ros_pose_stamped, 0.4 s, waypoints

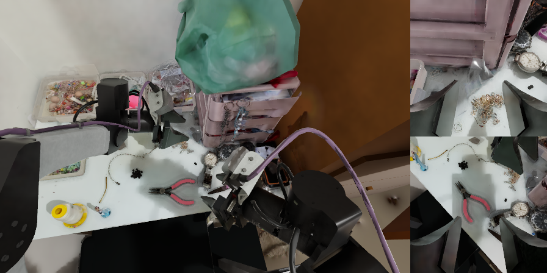R 218 -91 152, 65 67 -37, 72 -70 0, 52. L 418 -51 61, 5 -97 -22, -100 -5 2, 57. Camera 122 -27 564, 46 -14 -88, -16 -98 8
right_pose: {position: {x: 0.2180, y: -0.0913, z: 0.1518}, orientation: {x: -0.764, y: -0.322, z: -0.515, w: 0.219}}
right_gripper: {position: 0.0515}
left_pose: {position: {x: 0.4183, y: -0.0514, z: 0.0607}, orientation: {x: 0.571, y: -0.532, z: 0.448, w: 0.436}}
left_gripper: {position: 0.0572}

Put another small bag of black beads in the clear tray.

right_pose: {position: {x: 0.2178, y: -0.0912, z: 0.1516}, orientation: {x: -0.764, y: -0.322, z: -0.514, w: 0.219}}
right_gripper: {position: 0.0522}
left_pose: {position: {x: 0.4182, y: -0.0830, z: 0.0499}, orientation: {x: 0.573, y: -0.531, z: 0.447, w: 0.435}}
left_gripper: {position: 0.0581}
